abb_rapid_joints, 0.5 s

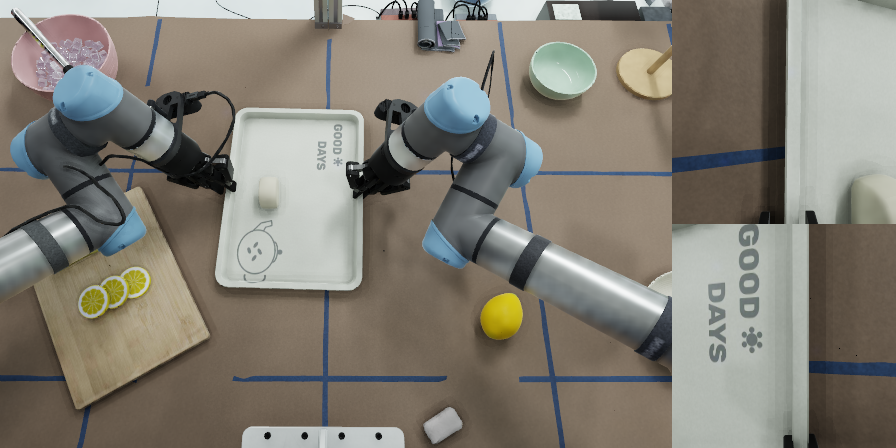R joints 39 -46 63 -44 124 74, 542 -70 23, -1 39 -92, -3 -92 -39, 12. L joints -45 -125 -65 -143 -131 -70, 552 194 27, -2 -41 -91, -3 -91 41, 27. Camera 194 -16 794, 34 -1 -94, 0 -100 1
T_ROB_R: MoveAbsJ [39.0,-46.2,62.7,-44.3,124.4,74.4], vmax, fine, tool0;
T_ROB_R: g_MoveTo 11.8;
T_ROB_L: MoveAbsJ [-44.8,-125.2,-65.5,-143.0,-131.3,-69.5], vmax, fine, tool0;
T_ROB_L: g_MoveTo 26.8;

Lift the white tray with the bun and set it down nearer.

T_ROB_R: g_MoveTo 0.0;
T_ROB_L: MoveAbsJ [-44.2,-125.7,-64.5,-143.7,-130.9,-69.7], vmax, fine, tool0;
T_ROB_L: g_MoveTo 26.3;
